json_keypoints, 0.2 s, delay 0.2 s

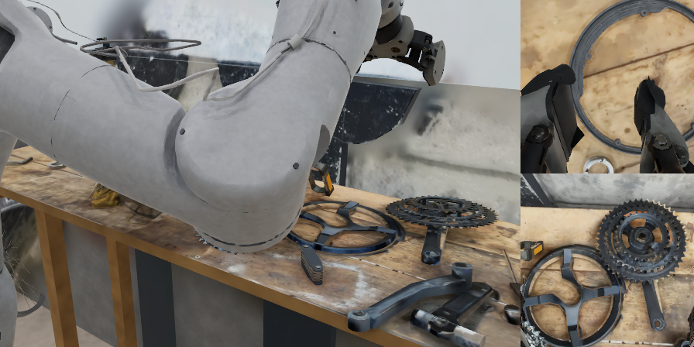R 555 -351 267, 77 19 -61, 26 -97 3, 120. L 409 368 120, 58 -11 -81, -5 -99 10, 38. Camera -110 -767 360, 64 70 -32, 74 -67 0
{"right": {"points": [463.1, -373.8, 340.6, 537.4, -283.7, 265.2, 573.3, -419.2, 269.0]}, "left": {"points": [339.7, 381.1, 217.1, 407.4, 338.9, 122.8, 410.5, 396.7, 117.1]}}

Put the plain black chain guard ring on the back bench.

{"left": {"points": [345.3, 385.9, 204.9, 392.8, 352.1, 96.1, 386.0, 409.7, 90.8]}}
